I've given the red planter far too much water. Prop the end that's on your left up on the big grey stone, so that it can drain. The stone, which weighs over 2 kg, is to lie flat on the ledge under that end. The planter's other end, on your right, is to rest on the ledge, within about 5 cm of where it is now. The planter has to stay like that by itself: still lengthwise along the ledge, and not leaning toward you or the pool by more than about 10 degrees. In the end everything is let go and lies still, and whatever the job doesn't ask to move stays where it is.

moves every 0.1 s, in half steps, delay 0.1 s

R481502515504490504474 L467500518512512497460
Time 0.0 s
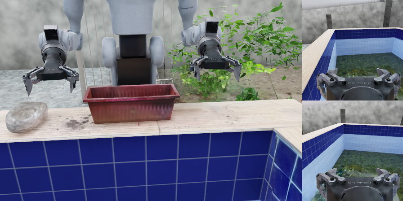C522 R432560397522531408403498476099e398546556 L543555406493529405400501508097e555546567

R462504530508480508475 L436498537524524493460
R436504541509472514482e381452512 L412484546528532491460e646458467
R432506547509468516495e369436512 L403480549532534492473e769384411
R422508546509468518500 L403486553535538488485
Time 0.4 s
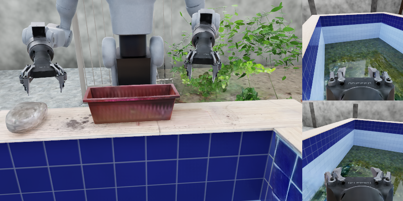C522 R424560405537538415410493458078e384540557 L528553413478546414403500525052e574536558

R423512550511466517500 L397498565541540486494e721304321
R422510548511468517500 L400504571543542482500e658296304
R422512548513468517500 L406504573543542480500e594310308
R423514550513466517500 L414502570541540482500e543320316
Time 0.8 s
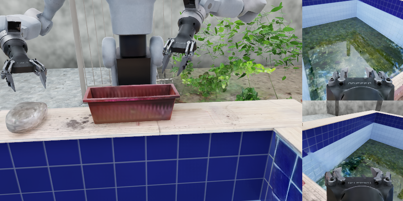C522 R410562416553549430425489435077e363525557 L506552424461567437413496550047e606506528

R422516548511468519500 L410502570543540482500e505318316
R424524548511468517500 L412504570545540480500e473294310
R426528548511468515500 L410504570547544480500e437282309
R426534546513468517500 L414514576549544478500e405276321
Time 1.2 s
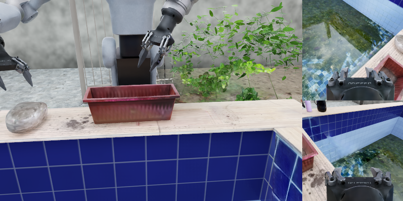C522 R396566427562560449446486417077e351511553 L486552438451581467428484568047e604478498

R430538545513468517500 L429522569545542476500e372286343
R434544543511468517500 L447532553509538484500e404376409
R436548543511466515500 L458538542474532499500
R440552541513466515500 L452550580472536507500
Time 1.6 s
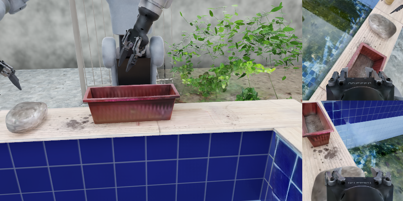C522 R384574437566570472471489405077e344501544 L472558449453587487448485584047e588454476

R440556537513468517500e477456439 L448552588470538509500e473520475
R448556535511470515500e483466441 L458556584469536511500e469524472
R448554535511470515500 L464560586470538509500
R454552532511472513500 L468560583470534507500
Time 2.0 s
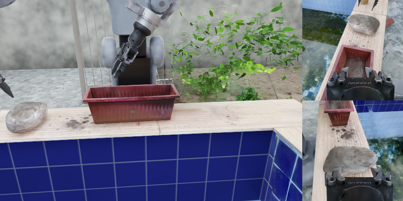C522 R373586446561579494496496400077e341496533 L462568464443579479474506596047e583460471

R461546524507474510500e506510456 L468556579472534509500
R479526511504486506500e499494472 L483534551488520505500e486540491
R488506503 L501514518e500518502
R496500498
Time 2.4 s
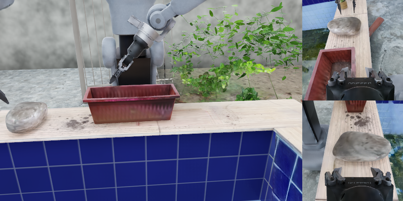C522 R368592449558582504508499400077e341498528 L458575474437574479488517598047e579468468

hold
hold
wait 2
R508516498 L485512487
R514534497500502500500 L469524478
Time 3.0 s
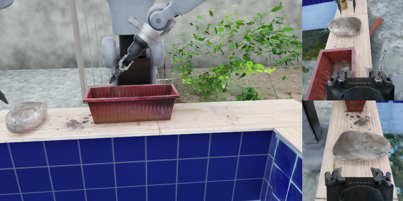C522 R369594449557582504507499400077e342499527 L456577473437574479488517598047e577470467

R524542495 L463532478
R526540495e503502486 L465534480
R530528493e497490486 L469534484
R524516499 L473530489
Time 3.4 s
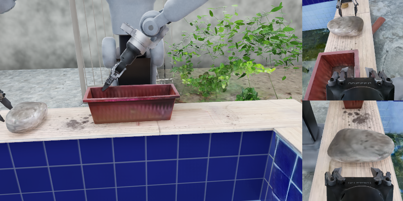C522 R373601449557582503506500400077e343501525 L450582470437574479488518598047e572474464

R514506497 L484518495500498500460e488524497
R506502498 L494506498500498500460e500516502
L500500500500500500465
L500500498500500500484
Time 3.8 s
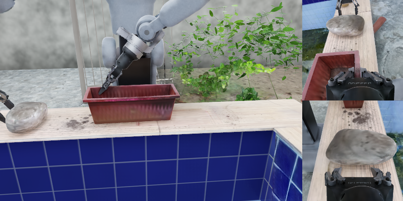C522 R375601448557582503507500400077e343501525 L448585469437574479488517598013e569478464

L500500498500500500487
L500500498500500500487
L500500498500500500487
L504488500500500502490
L508476500498500504490
L516456503498500510490
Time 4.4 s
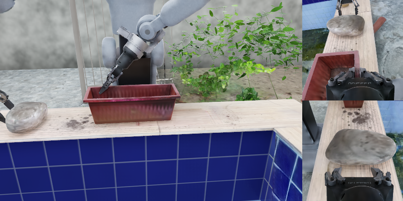C522 R375601448557582503507499400077e343500524 L449583468437574478487518598014e572476465

Re492480494 L518438507499500516490
Re492478494 L522436509499500516490
R496498500 L521442511497502514490
L517454511500502510490e550486535
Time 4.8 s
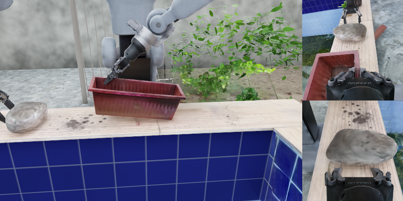C522 R375601448557582503507499400077e342499524 L455572469429567477485517597014e583471471

L514462509500500508490e542492532
L510464506500500508490
L506468508500502508490
Re494482494 L504472508498502508490
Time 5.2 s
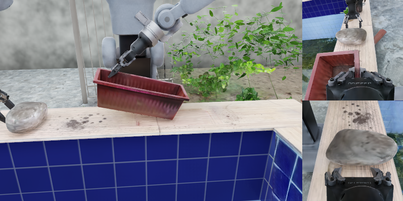C522 R376602448558582503507499400077e342498523 L459567469427564477484517597014e590468477

Re492480494 L502476508498502508490
L498482508
L498482506
L500478506500502506490
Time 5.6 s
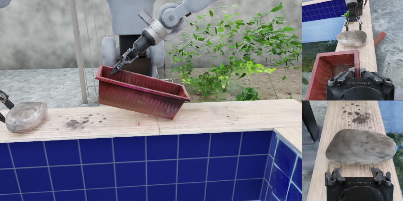C522 R375601448557582503507499400077e341497523 L460565469426563477484517597014e593467479

L502478506500500506490
L500478508
L496484508
L494488508
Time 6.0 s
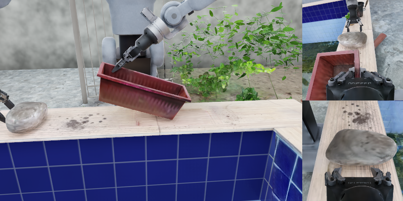C522 R375601448557582503507499400077e341496523 L461563469425562477483517597014e595466481

L494490506
L494490506
L494490506
L494490506
L494492506
L496494502
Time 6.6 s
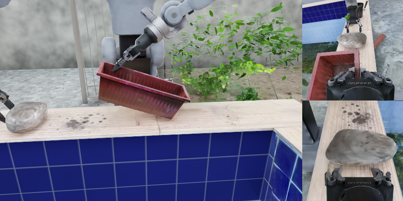C522 R375601448557582503507499400077e341496523 L461562470425561477484517597014e595466481

L496496500
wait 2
R506500498 L504498500
R512498497 L510498500
R516500497 L516500503
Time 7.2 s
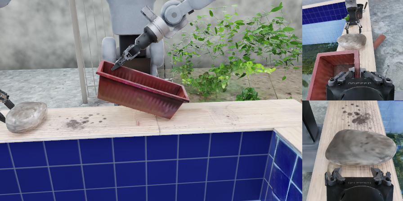C522 R376601448557582503506499400077e341496523 L461561470424561477484517597014e596465482

R518500499 L518504501
R526500501 L522506501500500500490
R534500504 L524506501
R542498506 L526508501
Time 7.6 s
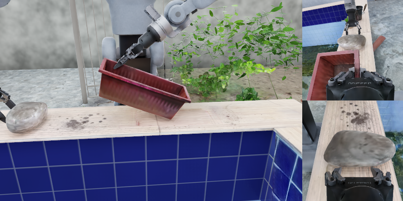C522 R377601447555583503505499400077e341496523 L464560471423559477484517597014e599464485

R548498506 L526508503
R554498509500498494500 L528508503
R556498509e498494498 L528508503
R562498509500496494500e498496496 L528508501
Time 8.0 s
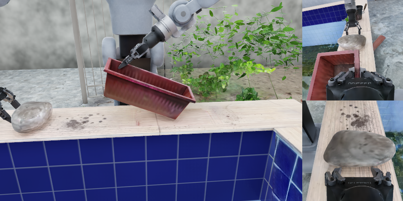C522 R384602448555583502505499400078e341495523 L469560471423559477484518597014e603463491

R566494509500494494500 L528508503
R568492509500496494500 L528508503e522502533
R572494508500496494500 L528508503e522504535
R572494510498496496500 L528508501
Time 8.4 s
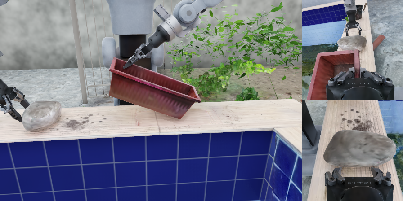C522 R392602450555583503506500400078e340494523 L473560472423559477484518597014e606462496

R574494510498494494500 L528508503
R576492512500494494500 L528508503
R574494512500496494500 L526508503
R576492510500496494500 L528508503
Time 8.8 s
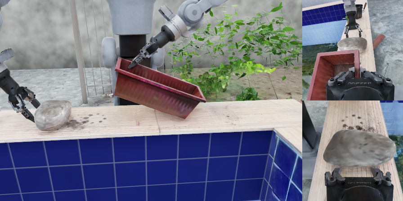C522 R401602451555584504508500400078e341496523 L477560472423559477484518597014e609462501

R578492510500496494500 L528508503
R576490510498494494500 L528508501
R576490510498494492500 L528508503
R576490510500496492500 L528508503
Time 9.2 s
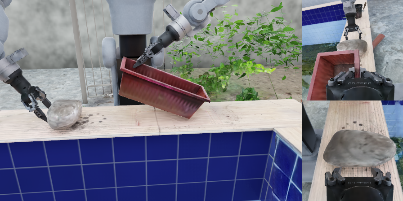C522 R411602452555583505509500400078e342498522 L481560473423559477485518597014e612461507

R576490510500496494500 L528508501
R576490510500494494500 L528508501
R578488512500494494500 L530508501e516508543
R576488510498496494500 L532510502e516508545
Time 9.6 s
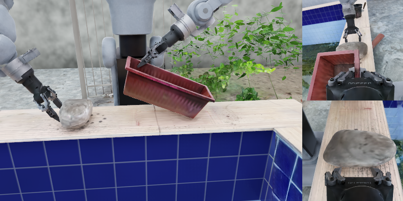C522 R420602453555584506510500401078e344502521 L486560473423559477485518597014e615461514

R576488512498496492500 L530510499
R574488512500496492500 L530510499
R574488512500494494500 L530508499
R576488512500494494500e520536495 L530508499
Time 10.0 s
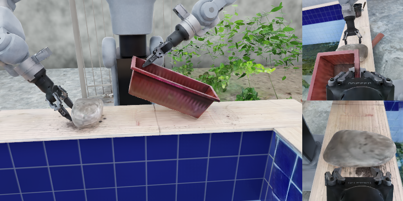C522 R430602455555584506511500401078e346506520 L490560474423559477485518597014e617462522

R578486512500496494500e520536495 L528508501
R577486514500498492500 L528508501
R573486514500496492500 L530510501
R572488512500496494500 L530510499
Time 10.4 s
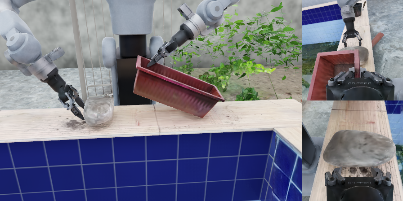C522 R440602456555583507512500401078e349511519 L495560474423559477485518597014e618463529

R574486512498498494500 L530510499
R575486514498498494500 L530508501
R575486516500496494500 L530508501
R573486516500496492500 L528508501502498500490
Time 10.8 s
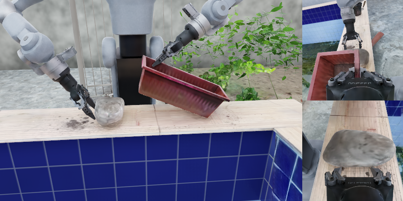C522 R451602457555583506512499401078e353516517 L500559475423559477485518597014e619464538

R573486514500496492500 L528508501
R573486514500496494500 L530510501
R573484514500498494500 L532510500
R575484514500498494500 L530508499
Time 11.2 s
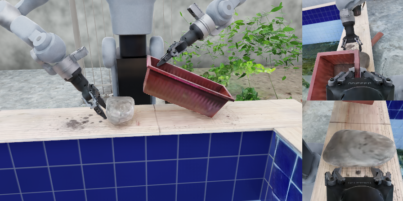C522 R461602459555583506512500401078e357521514 L504560475423559477485518597014e619467546

R573484514500496494500 L530506499
R573484514500496494500 L528506499
R571484514500496494500 L528506497
R571482514500496494500 L528506499
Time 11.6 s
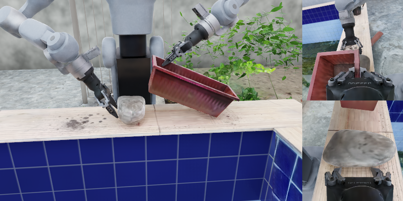C522 R470602460555584507512500401078e362525512 L508560476423559477485518597014e619468552

R571482514500498494500 L530506499
R571484514498498492500e538534496 L520506499e500496510
R571484514498496492500e540534496 L510506496e500492496
R571484518502496494500 L506506498
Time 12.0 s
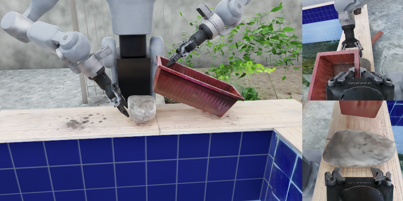C522 R480602461555583506512499401078e368530510 L511560476423559477485518597014e618469556

R567486517502498494500 L506504498
R549486512500498494500 L506506498
R544486510 L506506498
R544488510 L504506500
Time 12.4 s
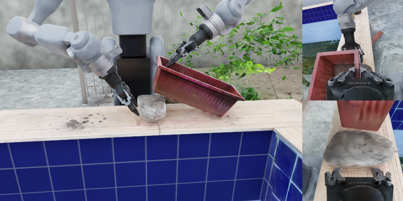C522 R487602462555583506512499401078e373534508 L511560475423559477485518597014e618469555

R547486512 L504504500
R537486512500496496500 L502504502
R532488510e524518505
R534488510e526520509
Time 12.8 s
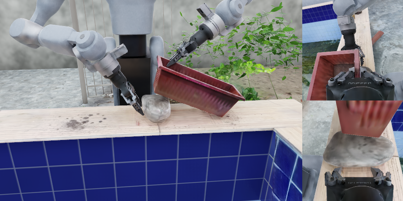C522 R491601462555583506513499401078e376536508 L511560475423559477484518597014e618469555

R535488512502500494500
R533488512502498494500
R533490512502498494500
R529490511
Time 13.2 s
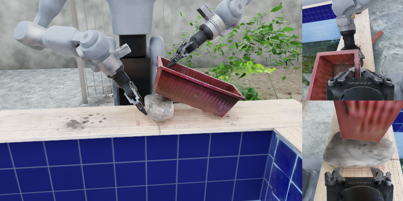C522 R494601463556583506512499401078e379537508 L512560476423560477484517597014e618469555

R523488511
R520488509e514510507
R518488509e514510507
R518488509
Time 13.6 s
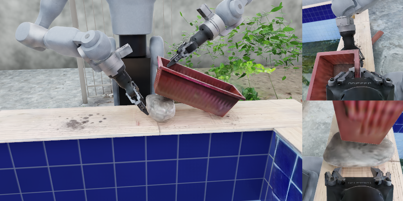C522 R495601463556583506512499401078e380538509 L512560476423560477484517597014e618469555

R518490509
R518490509
R518490509
R518490509
R488484505
R460478502
R460486498
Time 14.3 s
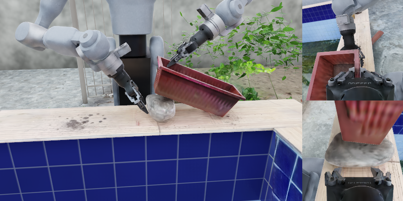C522 R492598463558581507514499401078e377537510 L512560476423560477484517597014e618469555

R452490492
R442482493
R429482484e463480524
R454490492e481492521
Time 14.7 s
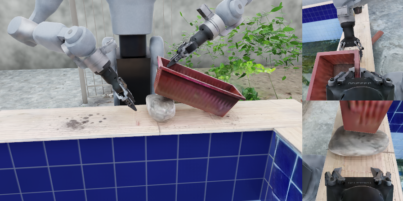C522 R479595461557582507514499401077e369532513 L512560476423560477484517597014e618468554

R456486490 L486500497
R445476487 L472502497
R431474477 L462500500
R457484486 L470494503
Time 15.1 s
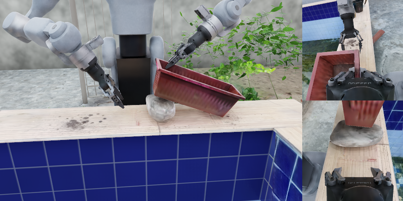C522 R470591458558581507514499401077e364528515 L509562474424561476483517597014e619468550

R459482486 L466480504500504504490
R449472485 L460472498498502506490
R435468475 L452466498498502510490
R459480482 L466474500498502508490
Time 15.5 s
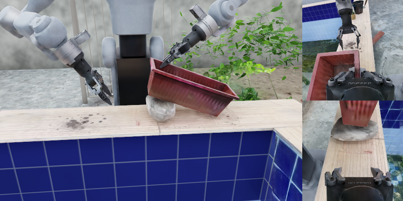C522 R460586455558581508514500401077e359523515 L503560474423559476482516597014e619466544

R459480480e472464493 L466478500498504504490
R449472479e464452492 L458476498
R431470469 L448470499496504504490
R457482482 L458472502496504504490
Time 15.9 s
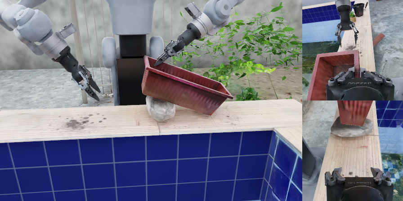C522 R449580450558581507514499401077e352515515 L497557473422559476482516597014e619464535

R457480482 L458476502
R447472481e472456499 L452482500498502498490
R431468471e468446496 L444480499
R453482480 L456478504498506502490e494502462
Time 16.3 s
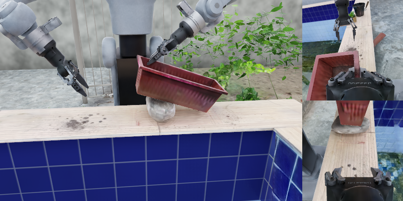C522 R440575447558581507514499401077e349509515 L491557472424560476482516597014e618463526

R457482486 L458482502498506500490e492506462
R447472483 L452488498498502496490
R433468473e476452501 L444486499
R457480482e482458497 L458482504496506502490
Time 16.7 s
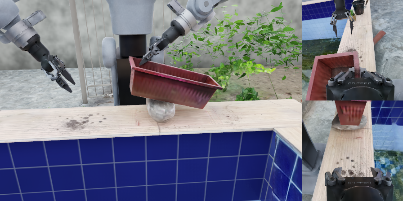C522 R430570443558581507514499401077e345501515 L483557472426563477483516597014e614463513

R455484484 L460488504498506498490
R447476485 L452494500498502496490
R433470477 L442492501498504498490
R459480484 L460488504
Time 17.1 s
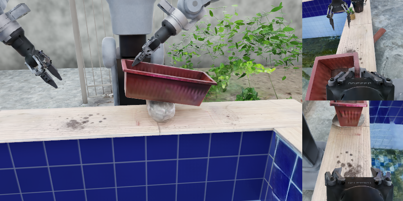C522 R420565441558581508514500401077e342495515 L477559471429567477484516597014e610463503

R459480484e490466500 L462492500498504500490
R447474485e488460497 L456502496498502496490
R429470476 L446502497496504496490
R463484488 L440508495498504494490e449530431
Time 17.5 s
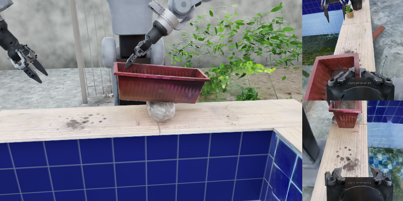C522 R410560437557582507514499401077e340490515 L469562471433570478486516598014e601467489

R488496493 L436516493498502492490e438534425
L432520491498502494490
Re496482496 L434524491498504494490
Re496478496 L438530489498502492490
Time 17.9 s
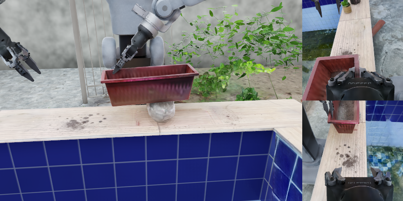C522 R410560437558581507513499401077e340488515 L459567470437575479487517598014e588472476

R496500500 L440532491498500490490e409512435
L444534491498500490490e407502439
L454532492498502492490
L472522491
